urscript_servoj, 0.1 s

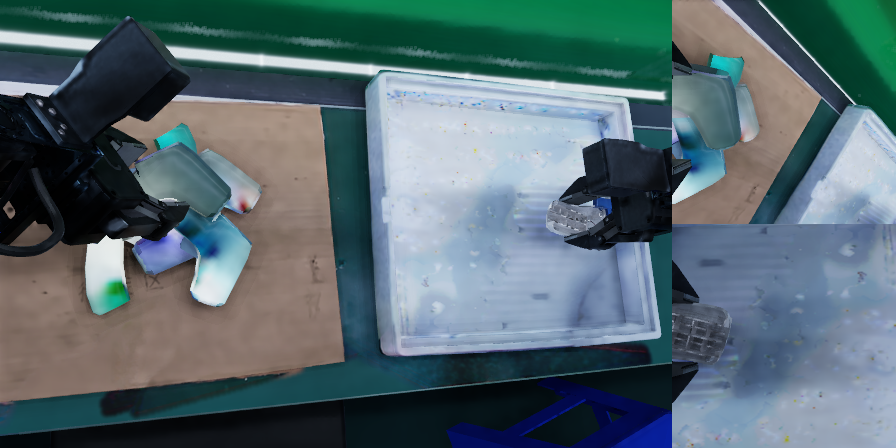R joints 17 -67 10 -135 23 48 80, 276 -333 107, -5 10 -99, 100 -7 -6, 42. L joints 114 101 87 -134 74 38 -4, 302 160 136, 18 -59 -79, -84 -51 18, 60. Camera 154 201 697, 18 -35 -92, -7 -94 34
servoj([0.2977, -1.1780, 0.1817, -2.3598, 0.3967, 0.8396, 1.4008]) # right
rq_move(156) # right
servoj([1.9951, 1.7549, 1.5204, -2.3427, 1.2956, 0.6588, -0.0756]) # left
rq_move(110) # left

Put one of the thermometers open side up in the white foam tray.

servoj([0.2871, -1.1861, 0.1950, -2.3556, 0.4056, 0.8435, 1.4006]) # right
rq_move(255) # right
servoj([2.0110, 1.7027, 1.4974, -2.4387, 1.2072, 0.6874, 0.0412]) # left
rq_move(108) # left
